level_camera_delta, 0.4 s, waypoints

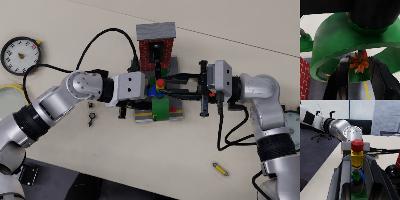R 28 641 160, -100 -1 5, 5 0 100, 15. L 15 759 160, 88 47 -5, -6 0 -100, 22. Camera 848, 0 98 20, 100 0 0

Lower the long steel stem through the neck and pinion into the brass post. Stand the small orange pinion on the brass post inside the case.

R500501500500501501485 L500500501500500500514
